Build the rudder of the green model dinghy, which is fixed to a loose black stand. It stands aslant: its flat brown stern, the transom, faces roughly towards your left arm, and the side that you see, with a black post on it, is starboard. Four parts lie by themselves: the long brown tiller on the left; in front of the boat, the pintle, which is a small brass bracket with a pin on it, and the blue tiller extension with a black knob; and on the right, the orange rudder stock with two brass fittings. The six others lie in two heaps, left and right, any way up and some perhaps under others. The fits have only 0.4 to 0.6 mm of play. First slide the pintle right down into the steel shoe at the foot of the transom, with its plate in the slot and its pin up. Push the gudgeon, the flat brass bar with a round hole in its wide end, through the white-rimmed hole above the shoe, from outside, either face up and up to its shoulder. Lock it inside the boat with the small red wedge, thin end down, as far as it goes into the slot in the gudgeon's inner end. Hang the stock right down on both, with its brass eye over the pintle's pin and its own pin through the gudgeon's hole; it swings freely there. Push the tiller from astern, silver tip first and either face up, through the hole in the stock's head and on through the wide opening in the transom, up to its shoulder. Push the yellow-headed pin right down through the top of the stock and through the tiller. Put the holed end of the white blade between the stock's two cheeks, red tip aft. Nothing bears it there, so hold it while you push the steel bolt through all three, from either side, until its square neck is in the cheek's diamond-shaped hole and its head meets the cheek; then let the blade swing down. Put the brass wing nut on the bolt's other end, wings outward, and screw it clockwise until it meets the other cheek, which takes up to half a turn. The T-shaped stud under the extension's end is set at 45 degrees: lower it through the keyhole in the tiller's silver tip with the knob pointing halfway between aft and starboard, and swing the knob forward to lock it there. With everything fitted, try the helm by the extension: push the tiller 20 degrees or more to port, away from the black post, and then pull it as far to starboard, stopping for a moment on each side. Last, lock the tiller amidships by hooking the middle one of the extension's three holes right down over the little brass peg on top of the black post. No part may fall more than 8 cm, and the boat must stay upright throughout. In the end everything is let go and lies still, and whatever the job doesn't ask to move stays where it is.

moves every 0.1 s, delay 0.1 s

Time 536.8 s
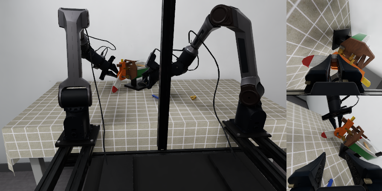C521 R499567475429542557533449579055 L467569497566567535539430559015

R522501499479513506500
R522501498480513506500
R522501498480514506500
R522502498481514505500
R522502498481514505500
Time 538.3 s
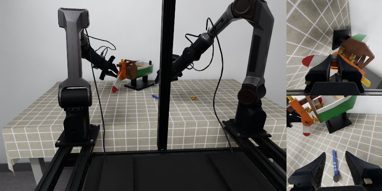C521 R524570474451570552584522549055 L467569497566567535539430559015

R519502498484518505500
R518501499485518505500
R518500499486518505500
R518499499486518504500
R518499499487518504500
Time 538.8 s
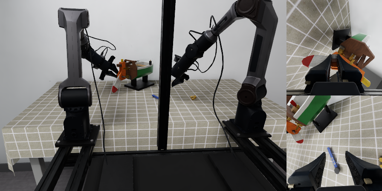C521 R532572473459578547591537517055 L467569497566567535539430559015

R518500499487518504500
R518501500487518503500
R518500500487518503500
R518501499487519503500
R518501498487519503500
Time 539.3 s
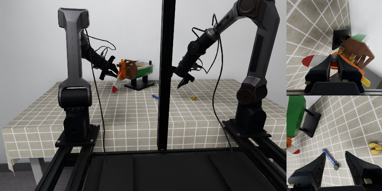C521 R539573473467584542590542488055 L467569497566567535539430559015

R518501498487520503500
R517501498487520502500
R517501498487520502500
R517502498487520502500
R518504498487520501500
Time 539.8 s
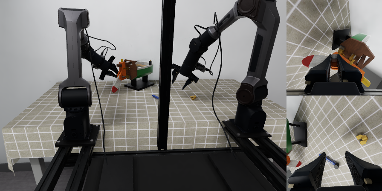C521 R547574473475591534578540452055 L467569497566567535539430559015

R518505497487520501500
R518506496487521501500
R517506496487521501500
R517507496486521500500
R517506496486521500500
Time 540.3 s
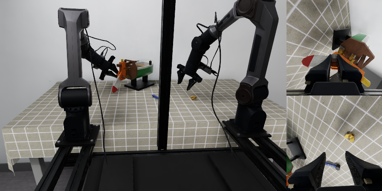C521 R554576473482595526559531426055 L467569497566567535539430559015

R517506496486521500500
R517506496487521499500
R517507495487521499500
R516506495487520499500
R511505496490513499500
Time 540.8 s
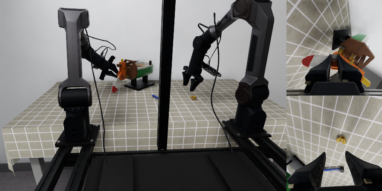C521 R560578473488598515533519407055 L467569497566567535539430559015

R510504496491511499500
R509504496492511499500
R509504495491512499500
R507503495492509499500
R507503495493509499500
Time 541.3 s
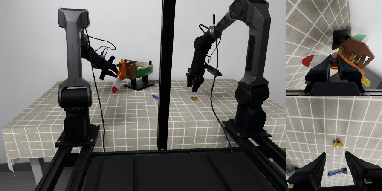C521 R564579473491599508516509402055 L467569497566567535539430559015

R508504495492510499500
R508504496493509499500
R505503496494506499500
R503501496496502499500
R501500496497500499500
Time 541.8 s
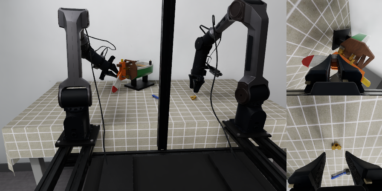C521 R567580472492600503505503400055 L467569497566567535539430559015

R501500496
R501501496
R500501496
R500501497
hold
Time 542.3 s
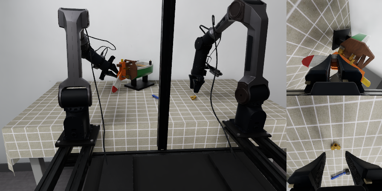C521 R567580472493600501504501400055 L467569497566567535539430559015

hold
hold
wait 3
R499506500500499501500
R498512500500499502500
R498518500
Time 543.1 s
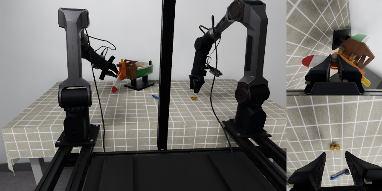C521 R567581471493600499505500400055 L467569497566567535539430559015

R498520501500499503500
R499518502
R500512502
R500509501
R500509501
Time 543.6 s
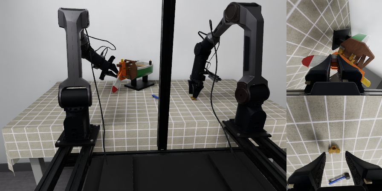C521 R566587471490599497506498400055 L467569497566567535539430559015

R500510501
R499510501502499501500
R499510501
R499510501
R500507500
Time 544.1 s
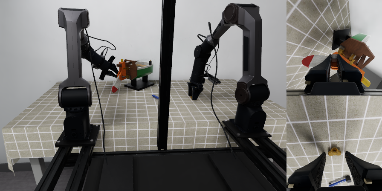C521 R566590471490599498506499400055 L467569497566567535539430559015

R500504500
R500503500
R500502500
R500502500
R500502500
hold
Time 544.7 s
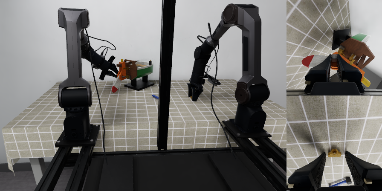C521 R566592471490599498506499400055 L467569497566567535539430559015

hold
hold
R500501500500500500460
R500501500500500500460
R500500499499500500460
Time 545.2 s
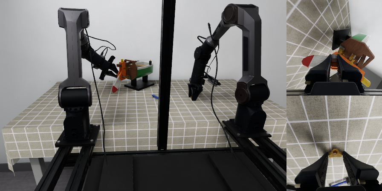C521 R566592471489599500506500400038 L467569497566567535539430559015

R500500499499500500466
R500500499499500500466
R500500500500500500466
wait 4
R501494501500499500490
R502488501
R502483501500492500490
R502479501500486500490
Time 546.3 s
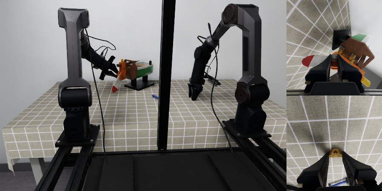C521 R566591471489599499508500400036 L467569497566567535539430559015

R502478502501481500490
R502480501500478500490
R503483501500476500490
R503485501500475500490
R504487501501475500490
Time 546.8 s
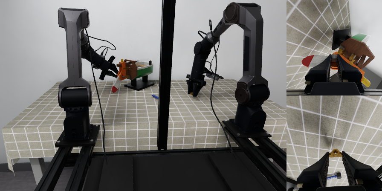C521 R565586470489599494535499406036 L467569497566567535539430559015

R504487502501475500490
R503489502501474500490
R503490502501474500490
R503493501500474500490
R503495500500474500490
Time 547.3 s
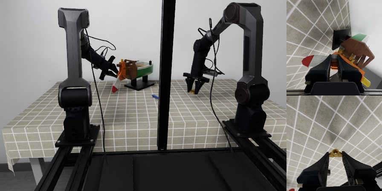C521 R565583470490599491565500424036 L467569497566567535539430559015

R503498500500474499490
R503499500500474499490
R503501501500474499490
R503502501500474499490
R502504501500474499490
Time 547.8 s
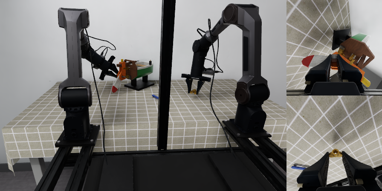C521 R566584470492599488587500450036 L467569497566567535539430559015

R502505501500474500490
R502507501500476500490
R501508501500478500490
R501506502501484499490
R501505504502490499490
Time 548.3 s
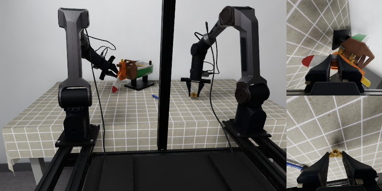C521 R566588469496599484598501480036 L467569497566567535539430559015

R501505505502494499490
R501507504502496500490
R500506504502496500490
R500505503502497500490
R500505502
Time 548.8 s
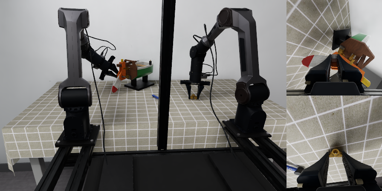C521 R566591469497599483599501487036 L467569497566567535539430559015

R500503502
R500501502
R500501502
R500501502
R500501502
R500501502
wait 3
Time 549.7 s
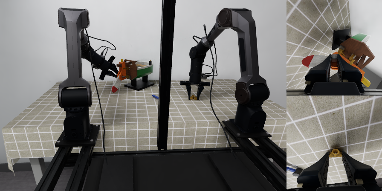C521 R566592469498599484599500488036 L467569497566567535539430559015

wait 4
R500500502500500500514
R500500502500500500514
R500500502500500500512
hold
R502500500
hold
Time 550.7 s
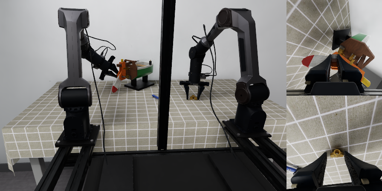C521 R565592470497599485599501489049 L467569497566567535539430559015

hold
R502500500
hold
R502495500
R503490501500501499500
R502483501501501500500
R500477500501501502500
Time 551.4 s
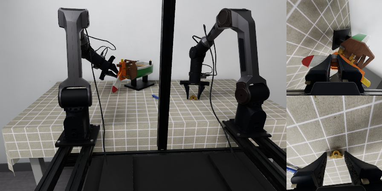C521 R566591471498599485599501489049 L467569497566567535539430559015

R499476499503502503500
R498478498504503505500
R497482497505503506500
R496485495505504506500
R495486496507504507500
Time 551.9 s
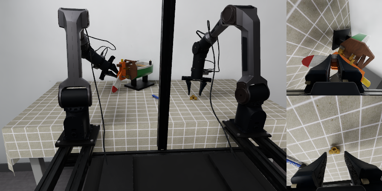C521 R567586471494599488599504486049 L467569497566567535539430559015

R495486498508504508500
R495485499510505509500
R495484499511506510500
R494483498513507511500
R494482498515508511500
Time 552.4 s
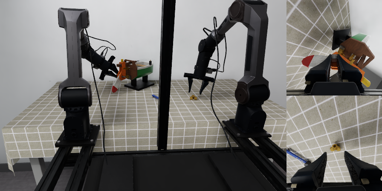C521 R567583470484599500597515481049 L467569497566567535539430559015

R494481498518509512500
R495480499520510512500
R494480499521510511500
R494480499522510510500
R494482499523509508500
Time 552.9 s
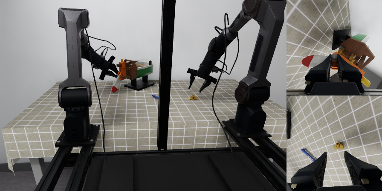C521 R566578468472593525591534475049 L467569497566567535539430559015

R494483499524509507500
R495485498524508504500
R496487497524507502500
R497491496523506497500
R498495496522505494500
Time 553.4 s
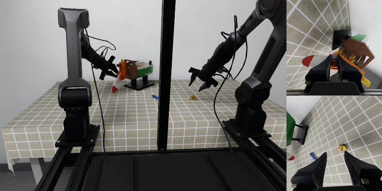C521 R565575467473579554586545478049 L467569497566567535539430559015

R501500496519504488510
R503503496516503484510
R504508495512501480505
R504510495509500480500
R503506496506500486500
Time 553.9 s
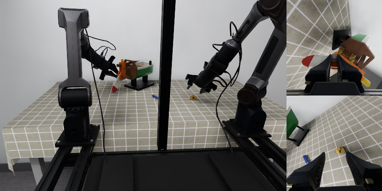C521 R565577465489569572594531485058 L467569497566567535539430559015

R502505497505500488500
R501505496504500488500
R501505497503500488500
R500502498503500491500
R498502499503499492500
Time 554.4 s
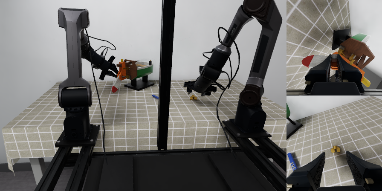C521 R566581463502567575598512487058 L467569497566567535539430559015

R498503499503499491500
R498502499503499491500
R498499500503500495500
R498497500
R498496500
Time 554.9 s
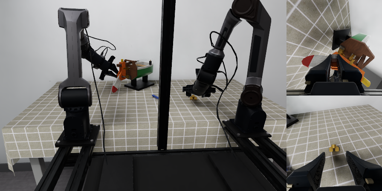C521 R567584463509564576599499488058 L467569497566567535539430559015

R497496500
R497496500
R497496500
R498497500
R498497500
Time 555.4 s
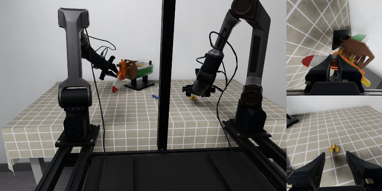C521 R566583463509564577599499489058 L467569497566567535539430559015

R499497500
R499498500
hold
hold
hold
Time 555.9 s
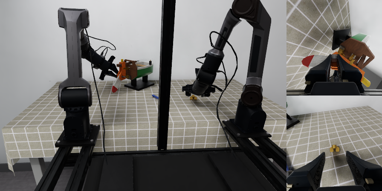C521 R566583463509563577599500488058 L467569497566567535539430559015

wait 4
R501505505500500501500
R502509510500500503500
R501513513500499503500
R501515512499499503500
R501514510
R502511506
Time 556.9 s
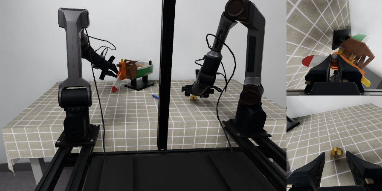C521 R566586467506563578599505488058 L467569497566567535539430559015

R502509506
R502509506
R502509507499499500500
R502508506
R501508505
